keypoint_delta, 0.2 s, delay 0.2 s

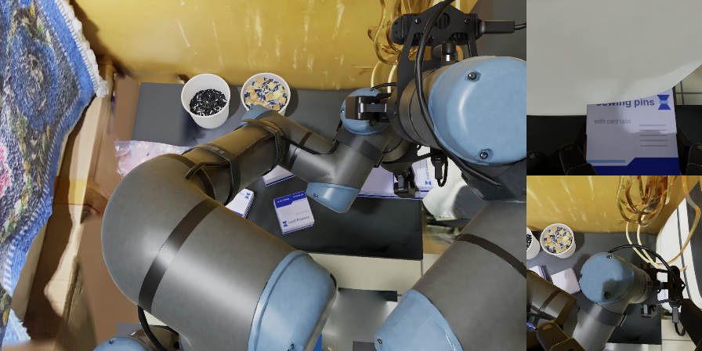R 163 586 290, 3 89 45, 100 -2 -3, 88. L 280 957 325, 47 88 -3, -7 0 -100, 65. Camera 1028, -3 95 32, 100 3 0

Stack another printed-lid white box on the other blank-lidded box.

L495489499498499478501499523
